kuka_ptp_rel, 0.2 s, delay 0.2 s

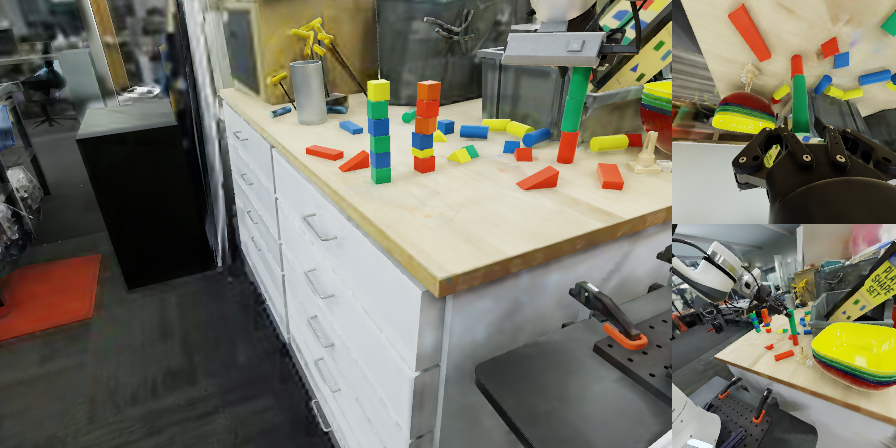R joints -3 -14 1 -151 -67 134 117, 456 -136 165, 24 -67 -71, 94 34 0, 51. Camera -91 565 300, 82 -33 -46, -40 -91 -6

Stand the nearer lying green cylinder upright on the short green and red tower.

PTP_REL {A1 2.05, A2 -4.21, A3 1.70, A4 -0.20, A5 5.18, A6 -3.69, A7 -3.27}
GRIP(75.0)
